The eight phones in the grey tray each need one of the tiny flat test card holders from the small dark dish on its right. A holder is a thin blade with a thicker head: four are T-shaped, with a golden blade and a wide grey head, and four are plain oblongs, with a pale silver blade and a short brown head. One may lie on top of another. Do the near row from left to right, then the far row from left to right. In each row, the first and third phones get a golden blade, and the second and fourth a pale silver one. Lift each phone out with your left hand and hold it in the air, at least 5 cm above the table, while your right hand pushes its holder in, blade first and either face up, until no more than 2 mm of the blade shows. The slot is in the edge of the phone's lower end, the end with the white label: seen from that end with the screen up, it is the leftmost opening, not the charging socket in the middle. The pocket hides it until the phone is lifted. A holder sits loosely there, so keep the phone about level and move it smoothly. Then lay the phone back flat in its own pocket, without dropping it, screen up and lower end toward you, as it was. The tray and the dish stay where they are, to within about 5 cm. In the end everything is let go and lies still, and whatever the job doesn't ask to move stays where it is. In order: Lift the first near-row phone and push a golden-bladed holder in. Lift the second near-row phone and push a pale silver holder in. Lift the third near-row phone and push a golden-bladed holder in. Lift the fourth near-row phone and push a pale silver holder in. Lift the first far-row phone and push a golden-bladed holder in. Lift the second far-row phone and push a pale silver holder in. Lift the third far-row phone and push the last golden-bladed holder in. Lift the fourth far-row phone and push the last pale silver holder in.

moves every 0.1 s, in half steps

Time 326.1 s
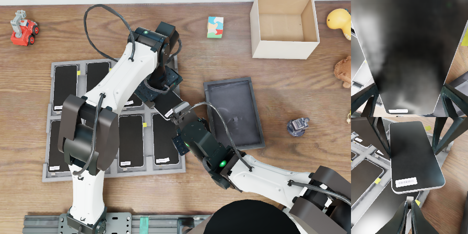C570 R496700318454556569583501555007 L486702337507599491573501569076

L516504490498504500490
L513504494
L511504496
L509504497
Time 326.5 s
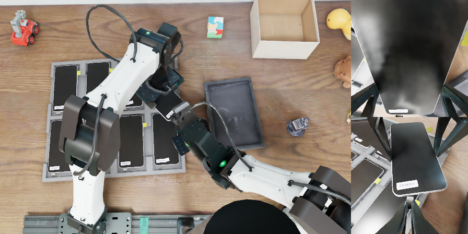C570 R496700318454556569583501555007 L486702336507599491573501568076

L507504497
L507504497
L507504497
L506504499
L504504499
L504504499
L504504499
L504504499
L504504499
L504504499
L504504499
L502504498
L502504498
L502504498
L502502498
L504500499
L504500499500502498490
L504498501
L502498498
L504498499
L504498499
L504498499
L504498499
L504498499
L504498499
L504498499
L504498499
L504498499
hold
L504498499
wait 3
L500500500500492500490
L496502501498484502490
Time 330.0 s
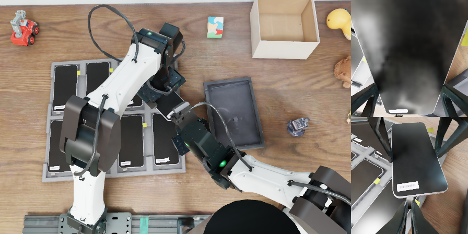C570 R496699319454556569584501555007 L487701336507599492574501568076

L494504501498476502490
L491506503496468501490
L490506502495464503490
R497500495 L490506502495464503490
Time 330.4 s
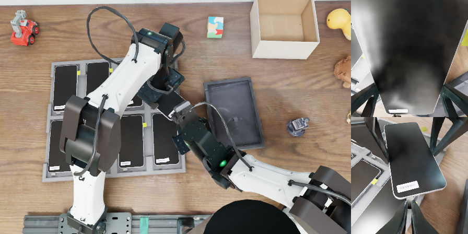C570 R497699319456556570585500553007 L487701336506599492566502575076

R495500495 L492506501496472501490
R495500495 L494506501496480501490
R493500493 L498506498498494502490
R493500493 L500506498498504500490
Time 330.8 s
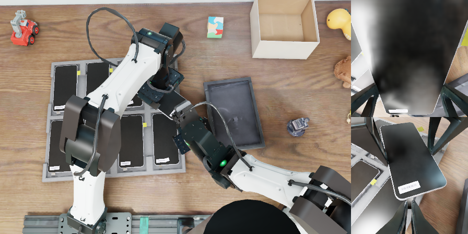C570 R497699320456556570585500553007 L487701336507599492563502578076

R493500493 L500506498
R493500493 L500506498
R495500495 L500506498
R495500495 L500506500
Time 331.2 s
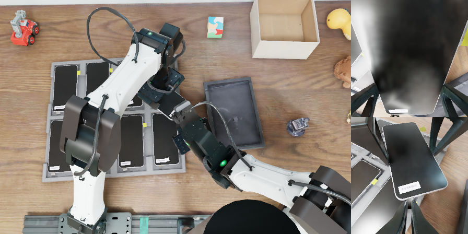C570 R497699319456556570585500553007 L487701336506599492565502576076

R497500495 L500506500
R497500495 L500506500
R497500495 L500506500
R497500495 L500506500
R496500497 L500504500
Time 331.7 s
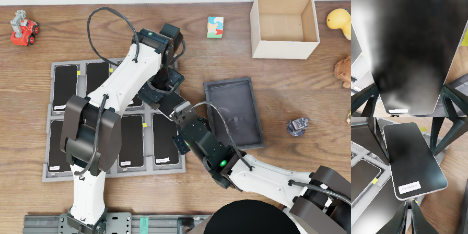C570 R497700319455556570584500554007 L487702336506599491565502576076

R496498497
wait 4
R500498502498486502494
R500500502497474504494
R500498502496466501494
R500498502496464497494 L502498500
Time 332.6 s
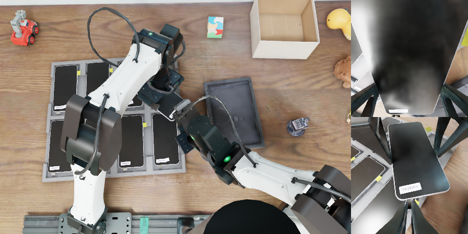C570 R497700319448558563578503562007 L487702336506599490564504577076

R499496506493464491494
R497494510490464486494
R494494513494468489494 L499494504
R491492517497472491494 L497494504
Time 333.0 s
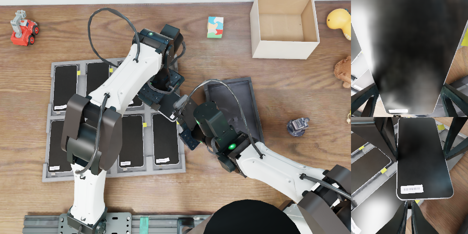C570 R498700319443564551569504572007 L487703335507599489564504577076

R491494519501482496494 L497494504
R489496521502488498494 L497496504
R491496519502494498494 L497496504
R493496517 L497496504
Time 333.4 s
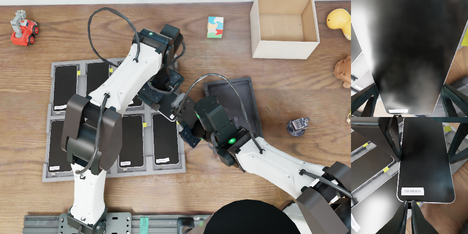C570 R497700320440566546563503577007 L487702335506599489564504577076

R496496516 L499496504
R495496517 L499496504
R495496517 L499496504
R496496516 L499496504
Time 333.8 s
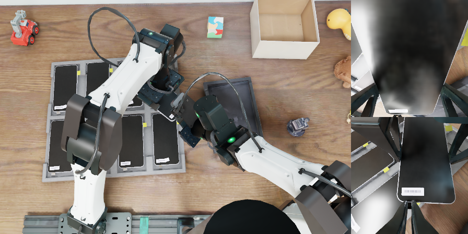C570 R496700320440566545563503578007 L487702336505599490564504577076

R498496514
R500496512
R500496510 L504498499
R501496508 L505498497
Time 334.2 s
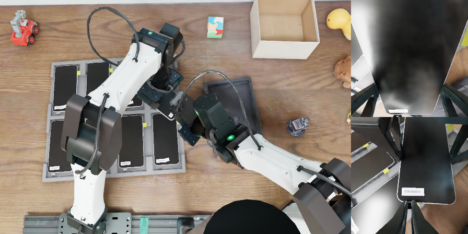C570 R496700321440566545562504578007 L486702336505599491564504577076

R501496506 L505500495
R501496506 L505498495
R501498506 L505498495
R501496506 L505500495
R503498507 L505500495
R501498504 L505500495
R501498504 L503500494
R501498504 L503500494
R501498504 L503500494
R501498504 L503500494
L503500494
L503500494
L503500494
L503500494
L503500494
L503500494
R502498500502500500520 L503500494
R502500498502498498520 L503500494
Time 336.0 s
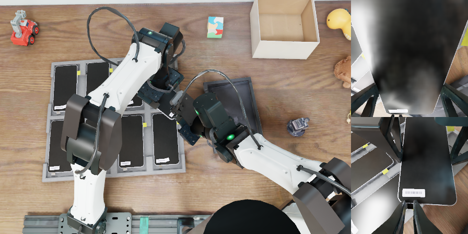C570 R496700321440566545562503578012 L487702337506599492564503577076

R507502493502500500514 L501500494
R516502490506500503500 L496500487
R525502484 L496500489
R534510473 L498500490
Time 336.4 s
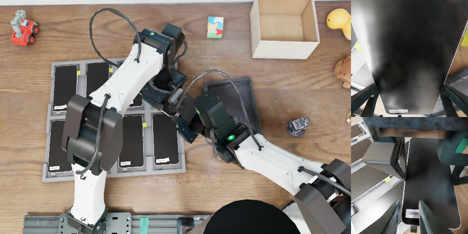C570 R494695322435560547560502580025 L492702334512599488565501576076

R544530462493504491500 L479502507504502511490
R543546468490506488500 L459504518508498515490
R541556472488508486500 L459504520510498516490
R541564472486508484500 L461504518508498515490
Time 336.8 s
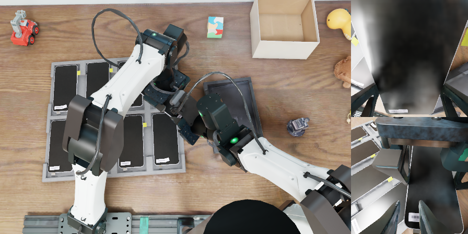C570 R495694321434559547559502580025 L492701334514598488565501576076

R542568474484510483500 L465504515508500515490
R542572476485512481500 L476506509506502513490
R544576476483512481500 L485504504505502509490
R544574476485512481500 L491504503
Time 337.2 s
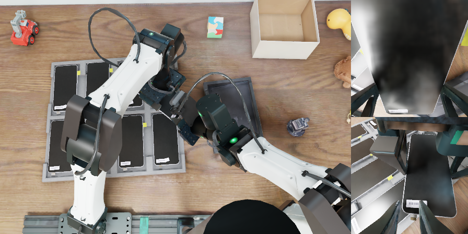C570 R495695320435560546559503580025 L488702335508599490564502577076

R542568476485512481500
R542566476486512484500
R542564476486510484500
R542564476486510484500
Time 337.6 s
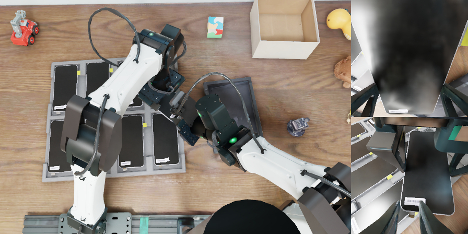C570 R495697320436561546560503580025 L488702335506599491565503576076

R542564476486510484500
R536552479488510486500
R524534487491508491500
R513516494497504495500
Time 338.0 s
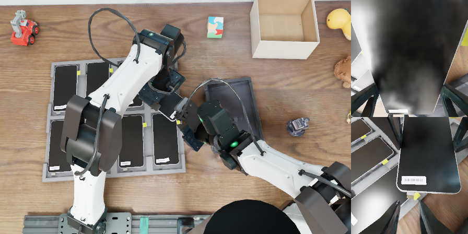C570 R499703318441567546563503577025 L488702335506599491565503576076

R507506497
R503504496
hold
hold
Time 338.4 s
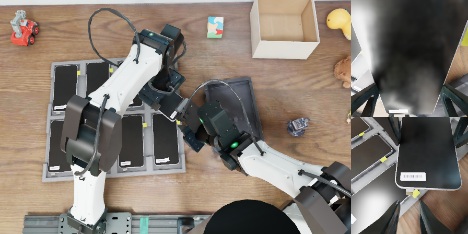C570 R500704317442568546564503577025 L488702336507599491565503576076

R498500500500502500475
R496500501500504500475
R491500503500502500493
R487498504
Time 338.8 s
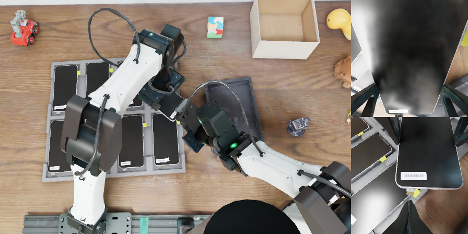C570 R500705317443568546565503576000 L488702336507599491565503576076

R487496508
R486490512
R485486516
R481480517
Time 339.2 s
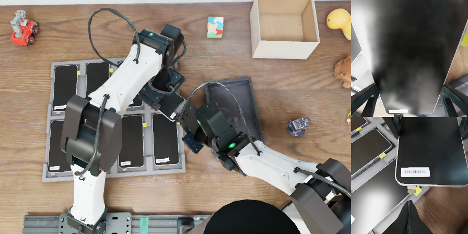C570 R500707317444570545565503576000 L488702336507599491565503576076

R479478519
R477474521505500505500
R479474521505500505500
R481472519505500505500
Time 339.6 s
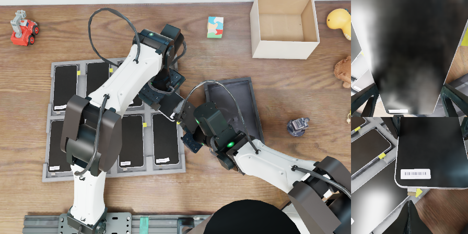C570 R499707317444570544565503576000 L488702336507599491565503576076

R481474517505500505500
R481474517505500505500
R481474517507500505500
R486478514506500503500
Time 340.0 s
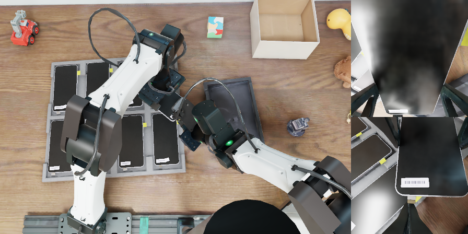C570 R498705318444569545565503576000 L488702336507599491565503576076

R493488507
R497492506
R497496504
R498498502
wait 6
R513494494500500502520 L498502512498516500490
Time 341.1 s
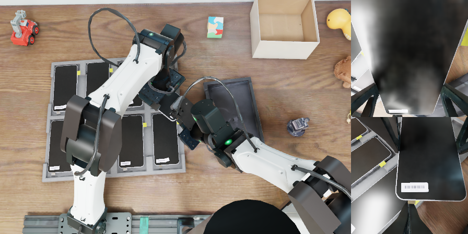C570 R497704319444569546565502576000 L488702336507599491565503576076

R528490486500500502520 L496506526500530500490
R553480472500498502513 L498508540500542498490
R575478457 L497520548500546500490
R567492458 L495528536496538501490
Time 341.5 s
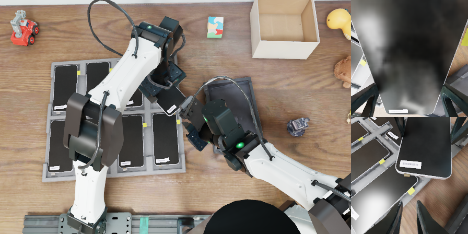C570 R502700318444567548566502575019 L488700340507599492575499566076

R565494455 L495530534495540503490
R572496452496494497500 L494526540498542502490
R561496459498494498500 L496526538500536502490
R548494467500492500500 L490530539500540502490
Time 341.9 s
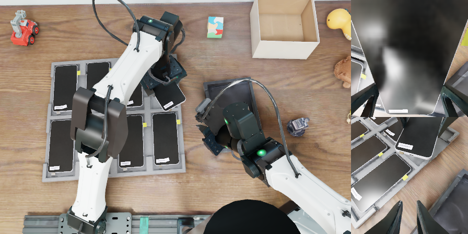C570 R513694314444567549567501574019 L488702345507599491587499549076

R544502466496492499500 L490532539497544504490
R535510471496494499500 L489536547499550504490
R518514474496492499500 L487542547499552504490
R510526475494492499500 L485548542499554506490
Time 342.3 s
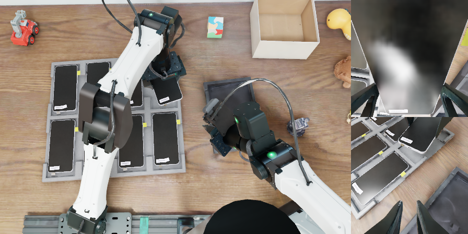C570 R517692313444566549566501575019 L487704350506599490596497528076

R510526475494494499500 L486550540499556506490
R512526477494496499500 L488542528499542506490
R511526479494496499500 L489544521499528506490
R509518483 L489542517499516506490
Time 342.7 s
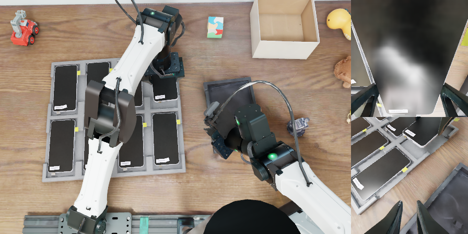C570 R518694311443567547565502576019 L487708353503599489600498510076

R503508490 L489546517499508504490
R501504494 L490550515497506506490
R501504496 L488548510495504505490
R502504498 L487554504493502507490
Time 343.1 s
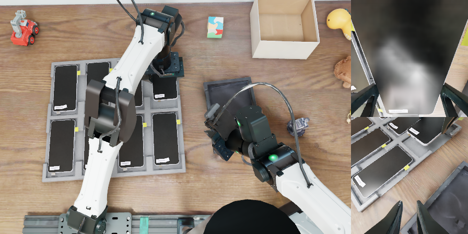C570 R518695310442567546564503577019 L487709355504600491600497507076

L487554504493502507490
L488554502493502507490
L488556498493502507490
L486552498493502507490
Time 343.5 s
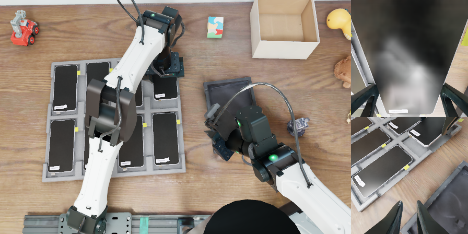C570 R518695310442568546564503577019 L487711356504600492600496507076

L486548496491502507490
L486540498493502507490
L488538498493500507490
L488540498493500507490
L488540498493500507490
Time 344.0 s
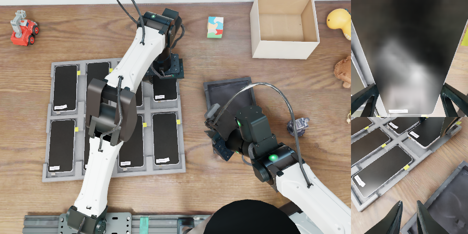C570 R518695310442568546564503576019 L486713355503599490600498507076

L488534498493500505490
L492520501
L495504503
L501498504
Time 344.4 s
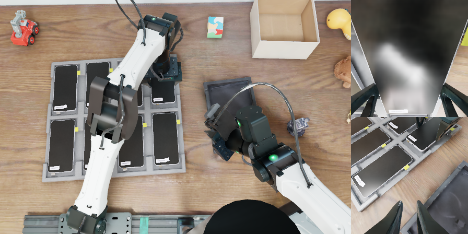C570 R518695310442568546564503576019 L485717355501599487600500507076

L503496505
L503496505
L503496505
L503496505
L503496505
L504496503
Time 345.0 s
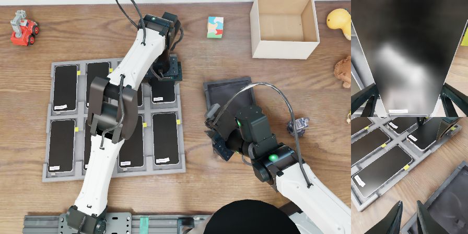C570 R518695310442568546564503576019 L485717355501599488600500507076

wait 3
L502504500
L502508500
L501514496
L501518496
L497520491
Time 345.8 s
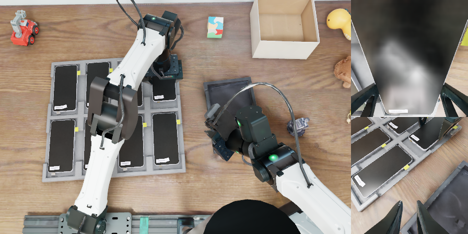C570 R518695310442568546564503576019 L486717357502600491600498507076

L494524485493500503490
L494524483493500503490
L495522481493500503490
L493520481493500505490
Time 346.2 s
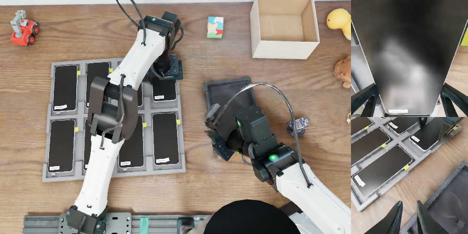C570 R518695310442568546564503576019 L486718357502600491600498507076

L493516483493500503490
L492514485493500503490
L492514485493500503490
L494512485493500503490
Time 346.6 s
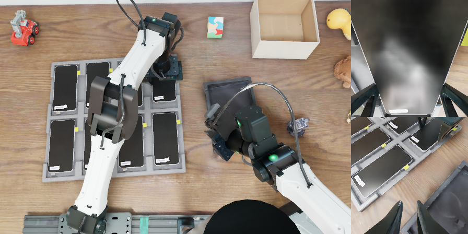C570 R518695310442568546564503576019 L485719357502600491600499506076

L494510485493500503490
L496508489
L498506490
L498506490
L498506490
L496506489
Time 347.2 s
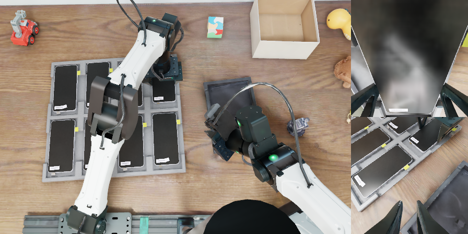C570 R518695310442568546564503576019 L485719357502600491600499506076

L497506491
L497504491
L499504494
L503498505
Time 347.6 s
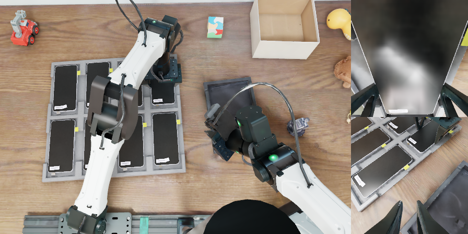C570 R518695310442568546564503576019 L485720355501599488600500506076

L501498504
L501498504
L503498505
L503498505
L501498504
L501498504
L501498504
L503498505
L503498505502500498517
L501498504502500498517
L501498504502500498512
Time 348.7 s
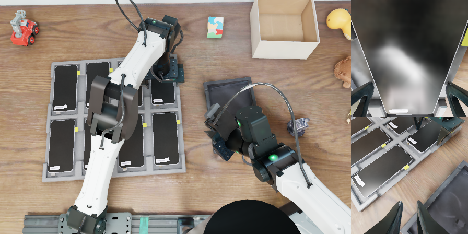C570 R518695310442568546564503576019 L485720355501599488600500506091

L501498504
L503498505
L503498505
L502482502
L502466502
L500434502
L501406504
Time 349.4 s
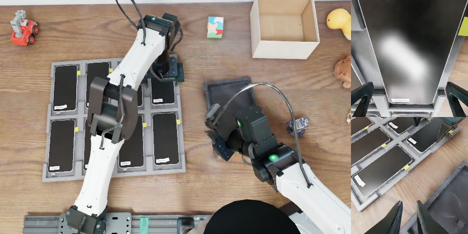C570 R518695310442568546564503576019 L484715354500599486600501506091

L491388493507500497500
L481382477509500497500
L478382470509500497500
L476374470513500496500
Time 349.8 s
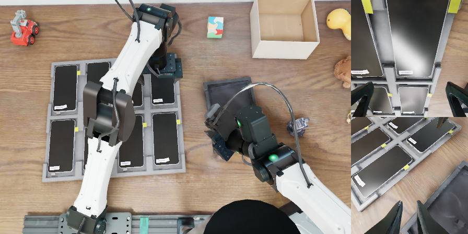C570 R518695310442568546564503576019 L482702350500599485600501507091

L481408481511500496500
L486446488507502497500
L490472488
L492480489
